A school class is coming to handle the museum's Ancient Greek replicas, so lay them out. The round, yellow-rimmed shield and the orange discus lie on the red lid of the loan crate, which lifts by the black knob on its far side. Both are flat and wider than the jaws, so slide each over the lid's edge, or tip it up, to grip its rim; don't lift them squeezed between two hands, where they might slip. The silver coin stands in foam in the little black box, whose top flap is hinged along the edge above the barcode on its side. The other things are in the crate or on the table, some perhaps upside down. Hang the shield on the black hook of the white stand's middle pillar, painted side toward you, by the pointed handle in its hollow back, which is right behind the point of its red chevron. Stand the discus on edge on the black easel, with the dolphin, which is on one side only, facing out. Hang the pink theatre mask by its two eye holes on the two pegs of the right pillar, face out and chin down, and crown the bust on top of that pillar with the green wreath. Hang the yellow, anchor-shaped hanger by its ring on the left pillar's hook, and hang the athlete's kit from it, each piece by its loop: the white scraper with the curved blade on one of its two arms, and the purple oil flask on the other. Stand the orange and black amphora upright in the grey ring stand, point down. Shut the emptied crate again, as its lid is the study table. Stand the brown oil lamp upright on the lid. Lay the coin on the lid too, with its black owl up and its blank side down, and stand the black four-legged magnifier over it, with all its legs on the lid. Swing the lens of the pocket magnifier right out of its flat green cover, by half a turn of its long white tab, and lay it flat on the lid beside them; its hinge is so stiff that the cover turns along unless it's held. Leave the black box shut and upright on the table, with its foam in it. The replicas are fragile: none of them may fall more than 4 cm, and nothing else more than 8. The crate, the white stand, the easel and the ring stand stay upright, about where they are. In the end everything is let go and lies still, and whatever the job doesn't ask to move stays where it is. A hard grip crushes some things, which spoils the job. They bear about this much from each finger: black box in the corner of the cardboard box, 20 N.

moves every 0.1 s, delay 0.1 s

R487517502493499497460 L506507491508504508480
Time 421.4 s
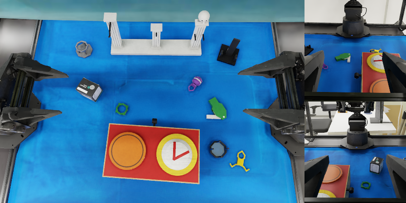C573 R543594284400496502502500600069 L456598284600499496496498400070

R475533504487499493460 L513514482516508516480
R462541505482497491473 L518518475522512521489
R456538503478494492492 L519520471525515524500
R455536503474492493500 L519521470526517524500
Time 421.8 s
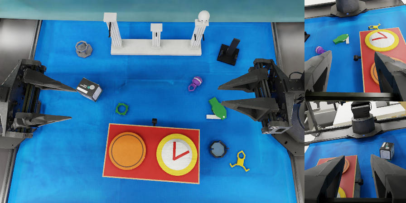C573 R534606285400505500501521598030 L460605279597521489486515402051

R456537503471490492500 L519521471526518524500
R459537502469488491500 L518521471523519524500
R462535501468487491500 L518520471522519524500
R464531501469487491500 L517519471521521523500
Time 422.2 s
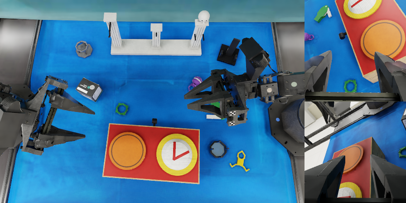C573 R518621287402515484496559581029 L466616270581556482457537417051

R466529500469486491500 L517519471521522523500
R468527500469485491500 L517518472520523522500
R470526501470484491500 L517517471520524522500
R471525502471482491500 L517517471519525522500
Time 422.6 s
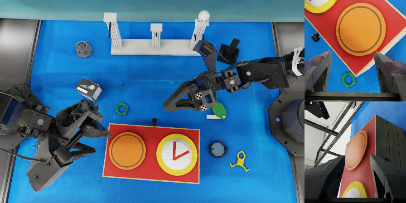C573 R506635287409517462497588547029 L472626261554583483426536444051

R471525501472480490500 L517517471517526521500
R473522501476479491500 L517517471516527521500
R475520501479479492500 L517517471515527521500
R485508499489486496500 L516515471512526520500
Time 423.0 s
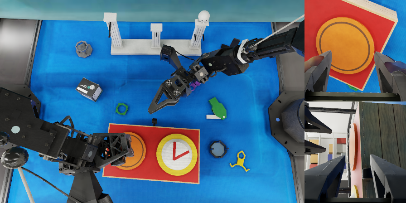C573 R497647287424511436506599511029 L477636253521597491404519479051

R495497497497494500500 L515514472510525519500
R499490498501498503500 L509504483506516511500
R498489499502499504500 L503495492502507503500
R498489499501499503500 L501489496
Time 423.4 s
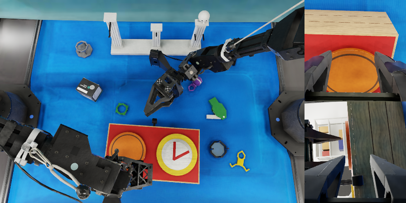C573 R495650287430509429509599504029 L480644247498600500400498504051

R498489499501500503500 L502487496499502498500
R498489499502500503500 L502487496499502498500
R498489499502500503500 L502488496498501497500
R498489500502500503500 L502487496498501497500
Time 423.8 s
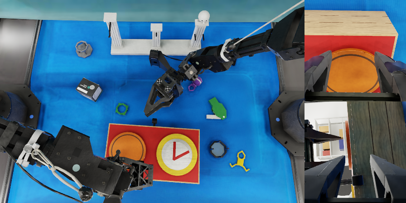C573 R495650287430509429510599503029 L480644247497600501400497505051

R498490500502500503500 L501488497499501497500
R498492500501500503500 L501490497
R499495500 L501492497
R499497500 L500496498
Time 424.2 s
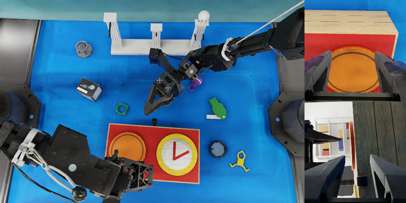C573 R494648287430508430507600505029 L481642246499600500400499506051

R499498500
hold
hold
hold
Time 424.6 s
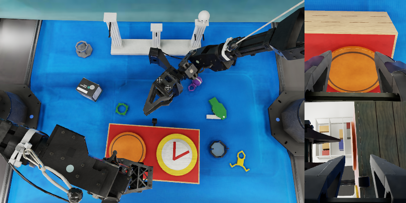C573 R494648287430508429507600505029 L481641246500600499400500506051

L498513500501500501500
L496525499501501502500
L495527500501501503500
L494525502502500503500
L495520502502500503500
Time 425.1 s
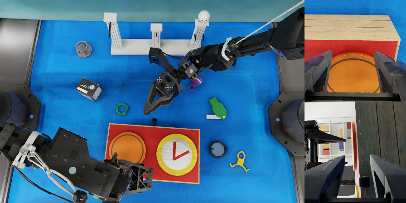C573 R494647287430508429506600505029 L481645245500600499400500507051

L496519502501500503500
L495519502501500503500
L496518503501500503500
L498512503501499502500
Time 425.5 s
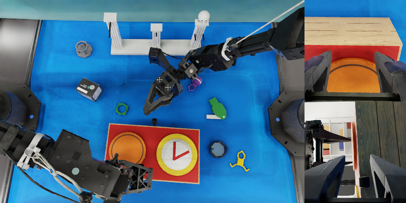C573 R494647287430508429506600505029 L481648245500600500400500507051

L501507503501499501500
L500506503
L500506503
L500506503
L500506503
L500506503
L500506503
L499506502
L499504501
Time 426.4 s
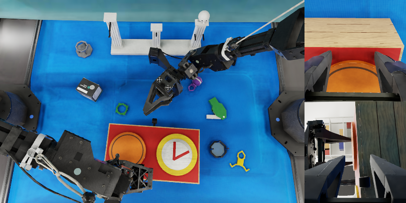C573 R494647287430508429506600505029 L481649245500600500400500507051

L499504501
L499504501
L499504501
L499504501
L500503501
L500503501
L499504501
L499504501
L500503501
L500503501
L501500501500499500500
L502495502499499499500
L501498502499500500500
L499501502500500501500
L499501502
L499501502
L499501502
L499501502
L499501502
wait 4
L499501508
L499501515500499501500
L499501519
L499501522
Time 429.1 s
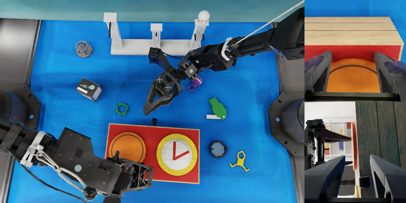C573 R494647287430508429506600505029 L481649246499600499400500508051

L500501521
L500501521
L501501521501498500500
L501501521
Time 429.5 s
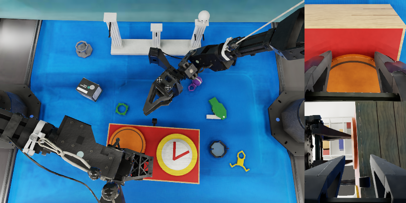C573 R494647287430508429506600505029 L481649252499600499400499508051

L501500521
L500500521
L500500521
L500500521501497500500
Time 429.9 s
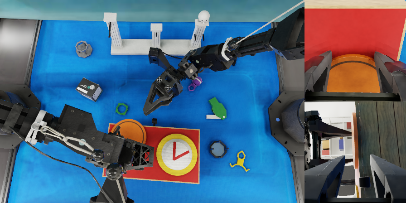C573 R494647287430508429506600505029 L481649257499600499400499507051

L501500514
L503499506500499499500
L502499502
hold
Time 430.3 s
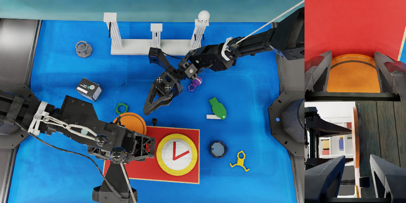C573 R494647287430508429506600505029 L482649261499600500400499505051

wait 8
R493501495
R485503490501499500500
R483504485
R486506485
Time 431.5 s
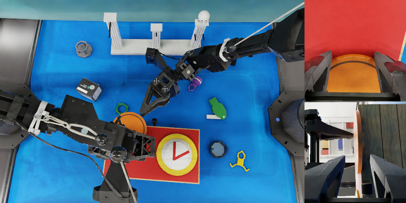C573 R491647285430508429505600506029 L482649261499600499400499505051

R490506489499500498485
R491504492499500498485
R494499495499500499491
R497494497
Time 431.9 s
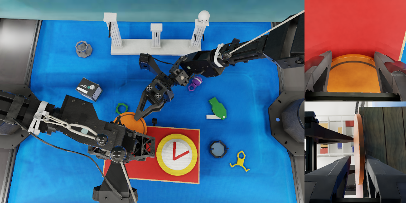C573 R487647281431508428505600506015 L482649261499600499400499505051

R500499500
R501501502499501499500
hold
hold
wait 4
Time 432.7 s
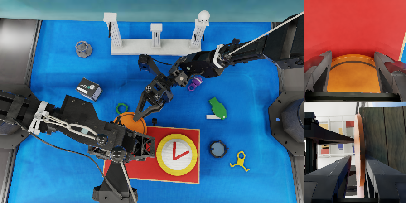C573 R487647281431508429506600506014 L482649261499600499400499505051

R501500500500500499486
R500500500500500499486
hold
hold
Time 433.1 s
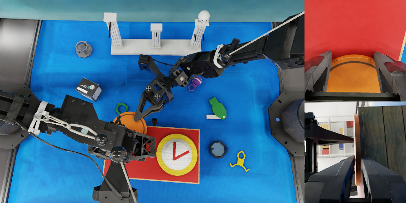C573 R487647281430508429507600505005 L482649261499600499400499505051

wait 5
R502489500 L501493495500500499500
R504478500500502499496 L503486489500501498500
R512475504501511495496 L503477488
R519479509502519491496 L504469489
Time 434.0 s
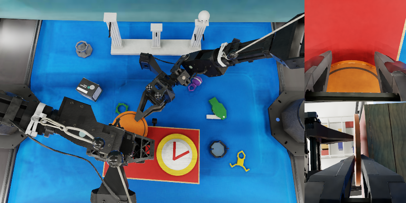C573 R489643281429511430510599505005 L482647260499600500400499506051

R528486515504527487496 L491470504499497497500
R534492520505532485496 L478473517498495496500
R539495522504535484496 L466477530498493492500
R542497522504535484496 L461480538497492488500
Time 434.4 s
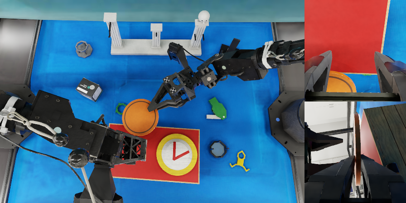C573 R499638287413526458526596505005 L476637261503600499400503505051

R546500525501535483496 L459482540496490484500
R548502528500535483496 L458484541497490483500
R549504531496535482496 L458485540497489480500
R549505532493534482496 L458485539497488477500
